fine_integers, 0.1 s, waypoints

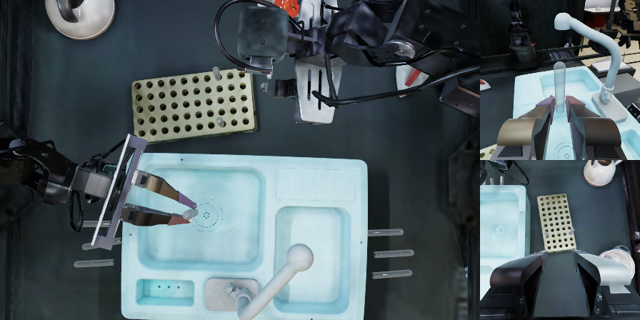R 142 -33 272, 3 53 -85, 100 -4 1, 32. L -43 73 232, -28 -92 -28, -96 29 0, 8. Camera 3 1 875, 4 0 -100, 1 -100 0
14167,-3338,27221,-19443,-18778,-5672,3153,-4268,7325,23170,11628,-15721,8711,845

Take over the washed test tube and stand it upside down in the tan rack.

14167,-3358,27257,-19449,-18789,-5651,3188,-1553,7313,22143,11715,-15869,8417,0
